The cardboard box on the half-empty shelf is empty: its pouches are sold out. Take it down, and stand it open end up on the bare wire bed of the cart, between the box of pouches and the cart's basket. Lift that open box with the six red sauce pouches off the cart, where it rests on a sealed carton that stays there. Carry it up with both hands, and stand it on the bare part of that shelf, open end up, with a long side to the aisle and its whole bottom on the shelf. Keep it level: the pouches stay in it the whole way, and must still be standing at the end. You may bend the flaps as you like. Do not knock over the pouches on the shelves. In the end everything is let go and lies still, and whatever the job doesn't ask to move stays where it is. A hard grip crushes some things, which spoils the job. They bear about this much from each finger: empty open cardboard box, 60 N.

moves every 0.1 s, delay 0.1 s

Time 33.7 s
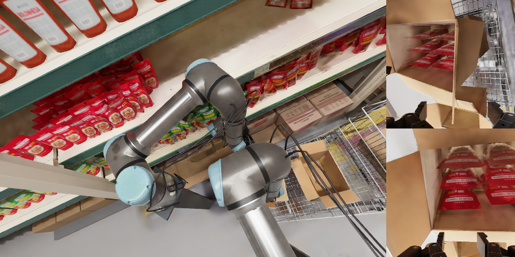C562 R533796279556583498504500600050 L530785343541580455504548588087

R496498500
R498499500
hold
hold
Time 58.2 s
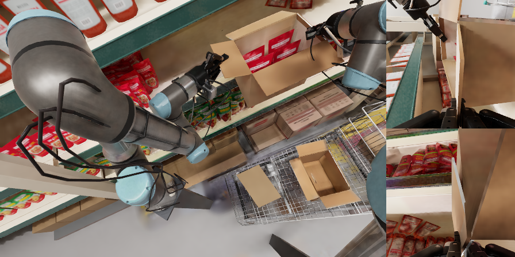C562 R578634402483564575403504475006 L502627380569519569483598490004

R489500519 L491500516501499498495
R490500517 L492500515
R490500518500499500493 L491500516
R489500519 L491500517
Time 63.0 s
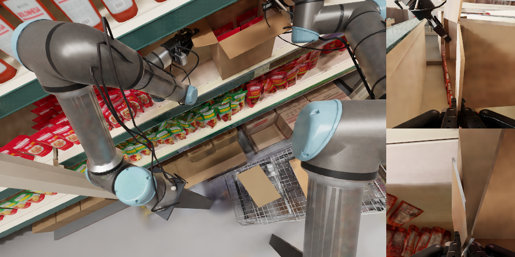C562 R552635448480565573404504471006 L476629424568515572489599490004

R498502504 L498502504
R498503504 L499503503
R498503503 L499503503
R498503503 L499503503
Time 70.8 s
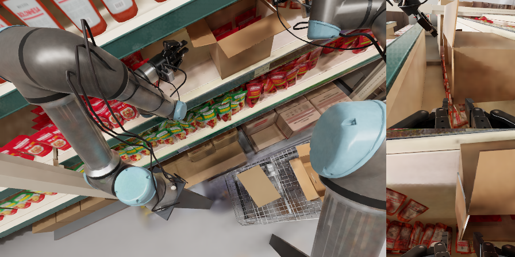C562 R558623436480565573404504471039 L464629406568515572489599490027

hold
hold
hold
hold
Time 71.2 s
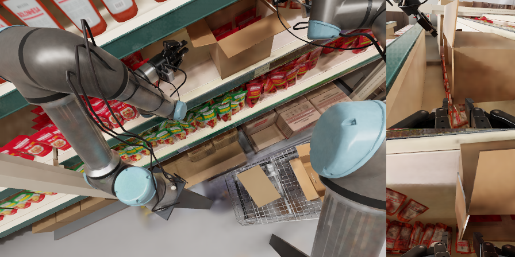C562 R558623436480565573404504471039 L464629406568515572489599490027

hold
hold
hold
hold
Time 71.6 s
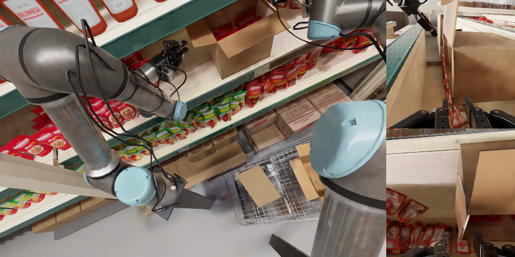C562 R558623436480565573404504471039 L464629406568515572489599490027

done
